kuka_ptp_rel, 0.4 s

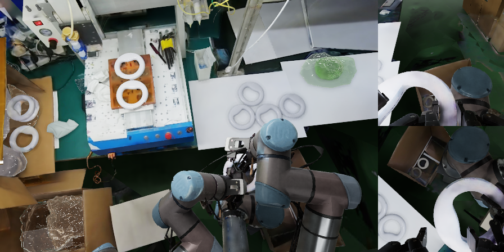R joints 53 -132 108 -65 -90 -57, 215 -304 373, 0 0 -100, -35 94 0, 60. L joints 12 -94 110 -139 -116 -145, 132 -240 331, -32 -57 -76, -87 50 -1, 28. Camera 197 -60 1220, 24 -14 -96, -49 -87 0

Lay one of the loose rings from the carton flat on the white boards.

R: PTP_REL {A1 -6.74, A2 -3.35, A3 0.37, A4 3.06, A5 0.20, A6 20.40}
R: GRIP(59.6)
L: GRIP(0.0)
